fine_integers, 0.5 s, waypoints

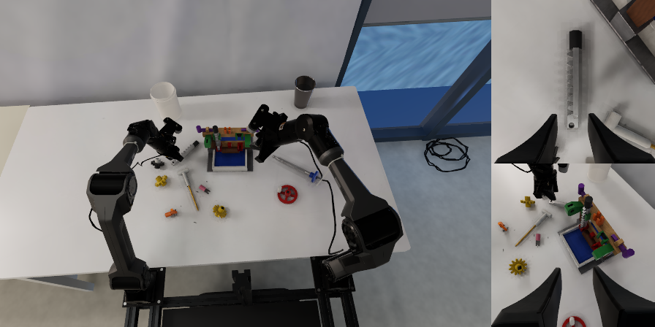R 346 -81 276, 36 54 -76, 86 -51 5, 33. L 454 229 61, 19 -17 -97, -67 -74 0, 33. Camera -124 -39 979, 49 0 -87, -5 -100 -3
34602,-8058,27575,-23247,-13555,-8930,3306,45436,22891,6111,28206,-10911,3744,3317

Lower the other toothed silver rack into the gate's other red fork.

34601,-8058,27575,-23262,-13546,-8957,3370,46262,22038,1750,28137,-11044,3698,3310
